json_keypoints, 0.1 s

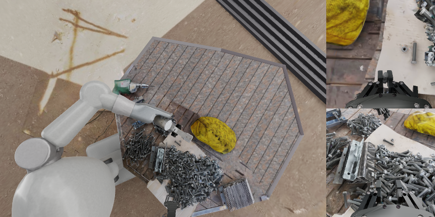R 369 -247 175, 43 77 -47, 87 -49 1, 24. L 551 56 90, 31 -42 -86, -81 -59 0, 7. Camera 474 155 970, 4 11 -99, 93 -38 0
{"right": {"points": [317.7, -339.9, 230.9, 350.3, -236.7, 174.6, 388.6, -258.0, 174.8]}, "left": {"points": [514.8, 105.7, 192.3, 540.6, 47.6, 89.6, 562.3, 63.4, 89.6]}}

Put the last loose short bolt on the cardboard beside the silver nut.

{"right": {"points": [317.6, -339.9, 230.7, 350.2, -236.7, 174.5, 388.6, -258.0, 174.7]}, "left": {"points": [518.7, 76.4, 182.4, 541.0, 25.5, 75.6, 557.7, 36.6, 75.7]}}
